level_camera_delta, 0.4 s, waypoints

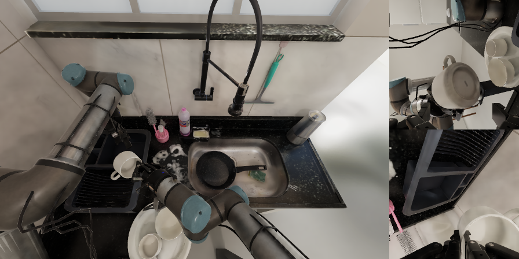R -204 539 208, -71 38 59, -68 -58 -45, 7. L -265 508 270, 53 26 -81, -2 96 29, 87. Camera 866, 1 82 57, 100 -1 0

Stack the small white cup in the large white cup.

R514497477477485456493 L491500510515500510501
